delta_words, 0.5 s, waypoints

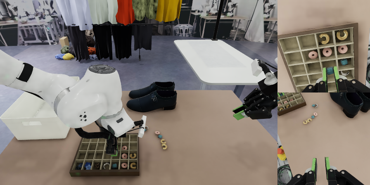R 343 370 405, -53 82 22, 38 0 92, 22. L -95 522 366, 0 100 -1, 2 -1 -100, 19. Camera 577, 0 57 82, 100 0 0

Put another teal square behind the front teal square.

R right 0 tipaway 0 close 1 L down 11 cw 2 close 15
